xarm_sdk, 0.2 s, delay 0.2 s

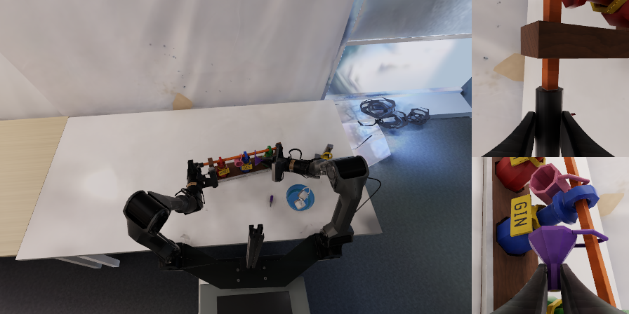R 352 -97 100, 49 76 -42, 65 0 76, 10. L 326 196 124, 90 2 -43, -42 -8 -90, 20. Camera -183 39 1031, 52 -1 -86, -6 -100 -3
right.set_servo_cartesian([352.1, -97.0, 99.9, 119.0, -30.2, 131.8])
right.set_gripper_position(90)
left.set_servo_cartesian([325.7, 196.3, 124.4, -115.3, -3.6, -87.0])
left.set_gripper_position(175)

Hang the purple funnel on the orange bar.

right.set_servo_cartesian([351.9, -97.0, 99.7, 119.0, -30.2, 131.8])
right.set_gripper_position(43)
left.set_servo_cartesian([329.9, 175.8, 125.4, -115.4, -4.3, -87.8])
left.set_gripper_position(0)
